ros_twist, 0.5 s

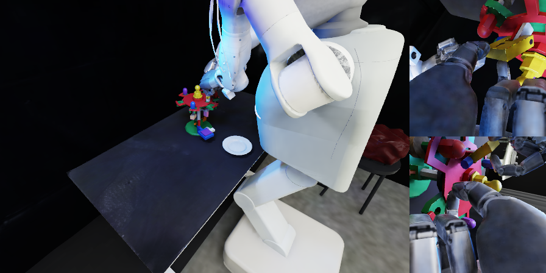R 510 -92 221, -50 66 -56, -74 1 67, 0, tips -39 -91 193, -39 -95 193, -26 -75 100, -5 -78 93, 13 -85 83. L 448 -27 237, 32 -50 -80, 85 53 1, 21, tips -42 80 195, -41 109 195, -25 77 99, -4 79 94, 15 84 84. Camera -80 660 622, 51 -60 -62, -77 -64 0

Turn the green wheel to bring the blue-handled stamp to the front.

right_twist: {linear: {x: 0.000, y: 0.000, z: 0.000}, angular: {x: 0.00, y: 0.00, z: 0.00}}
right_gripper: {position: 0.000}
right_thumb: {thumb_x: 0.000, thumb_y: 0.000, thumb_z: 0.000}
right_index: {index_x: 0.000, index_y: 0.000, index_z: 0.000}
right_middle: {middle_x: 0.000, middle_y: 0.000, middle_z: 0.000}
right_ring: {ring_x: 0.000, ring_y: 0.000, ring_z: 0.000}
right_little: {little_x: 0.000, little_y: 0.000, little_z: 0.000}
left_twist: {linear: {x: -0.002, y: 0.000, z: 0.025}, angular: {x: 0.00, y: 0.00, z: 0.00}}
left_gripper: {position: 0.024}
left_thumb: {thumb_x: 0.000, thumb_y: 0.000, thumb_z: 0.000}
left_index: {index_x: 0.000, index_y: 0.000, index_z: 0.000}
left_middle: {middle_x: 0.000, middle_y: 0.000, middle_z: 0.000}
left_ring: {ring_x: 0.000, ring_y: 0.000, ring_z: 0.000}
left_little: {little_x: 0.000, little_y: 0.000, little_z: 0.000}
